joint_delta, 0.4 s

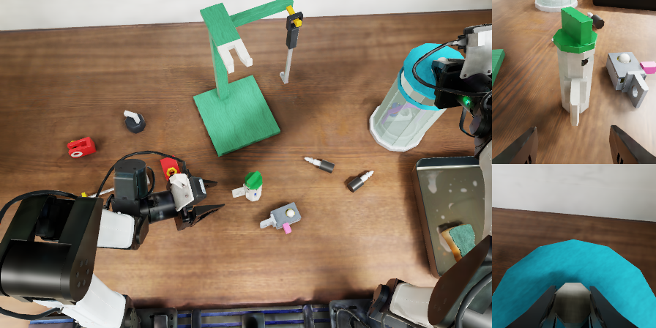R joints -26 84 64 -15 -29 -18, 423 -364 256, 86 11 -50, 13 -99 0, 22. L joints -7 99 18 37 61 41, 253 69 65, 25 -91 -34, -96 -27 1, 49. Camera -1 5 890, 36 0 -93, -4 -100 -1

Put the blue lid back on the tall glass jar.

R501504481515505504478 L500500500500500500501
